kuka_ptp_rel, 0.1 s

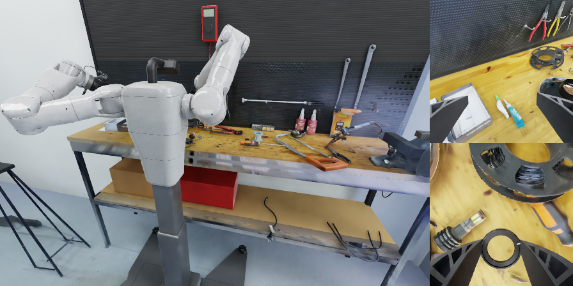R joints -125 78 121 -108 119 38 20, 376 -49 65, 8 16 -98, 90 -43 0, 42. L joints -8 49 -19 -125 -69 48 -58, 260 394 230, 74 -36 -57, -43 -90 1, 90. Camera -686 -395 443, 89 22 -41, 24 -97 0

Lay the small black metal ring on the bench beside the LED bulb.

R: PTP_REL {A1 -0.75, A2 0.21, A3 -0.19, A4 0.06, A5 0.16, A6 -0.59, A7 -0.60}
R: GRIP(30.1)
